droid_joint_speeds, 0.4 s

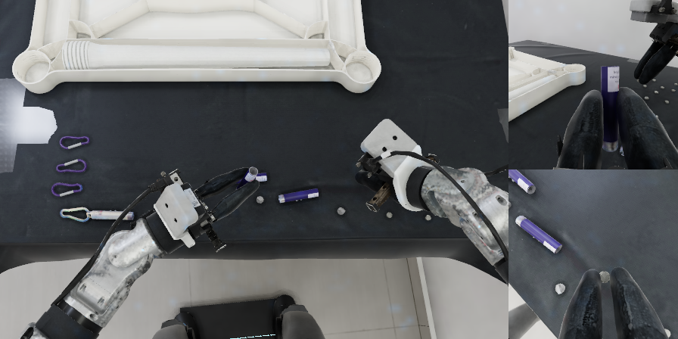R joints -48 -83 41 -7 64 40 22, 302 -203 73, 42 38 -82, 67 -74 1, 7. L joints -33 36 -35 -3 -37 -7 -23, 292 -26 131, 46 -89 0, -89 -46 0, 12. Camera 149 -8 719, 26 -5 -96, -11 -99 3

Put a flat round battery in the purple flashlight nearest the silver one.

[-0.11, -0.09, -0.04, -0.22, 0.07, 0.14, 0.02, 0.96, 0.07, -0.15, -0.01, 0.11, 0.10, -0.23, 0.03, 1.00]
